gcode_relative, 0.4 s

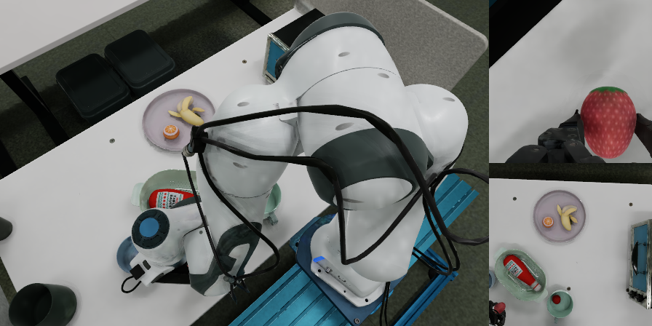R 230 333 64, 0 0 -100, 66 75 0, 44. Camera 7 318 1008, 35 -29 -89, -64 -77 0

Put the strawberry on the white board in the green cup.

G91 G1 X-0.3 Y-0.3 Z0.8 A0.0 B0.0 C0.0 S4.4
